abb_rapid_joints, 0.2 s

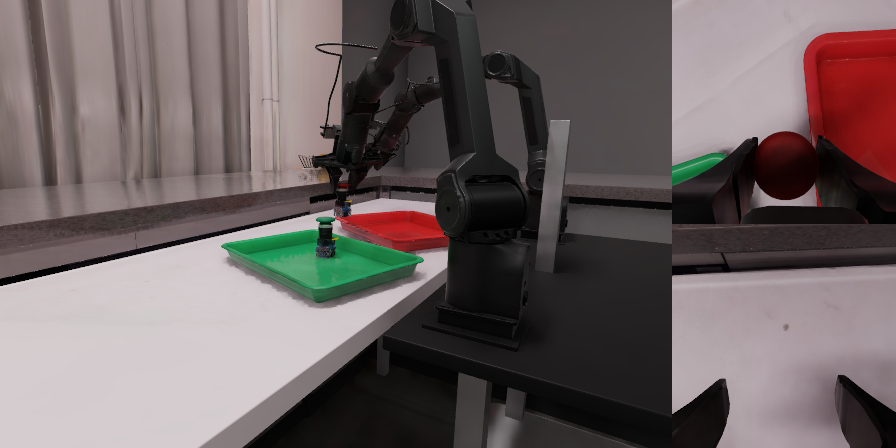R joints -5 107 -82 -1 37 1, 477 -323 154, 54 -4 -84, -6 -100 1, 65. L joints -39 111 -82 -2 33 2, 385 -7 125, 40 -31 -86, -61 -79 0, 37. Camera -120 795 224, 53 -82 -19, -84 -55 1
T_ROB_R: MoveAbsJ [-5.2,106.7,-81.8,-1.1,37.0,1.1], vmax, fine, tool0;
T_ROB_R: g_MoveTo 64.9;
T_ROB_L: MoveAbsJ [-38.6,111.3,-82.4,-2.0,33.4,1.5], vmax, fine, tool0;
T_ROB_L: g_MoveTo 37.0;

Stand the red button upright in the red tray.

T_ROB_R: g_MoveTo 65.0;
T_ROB_L: MoveAbsJ [-43.8,110.4,-81.4,-0.7,32.1,0.0], vmax, fine, tool0;
T_ROB_L: g_MoveTo 0.0;
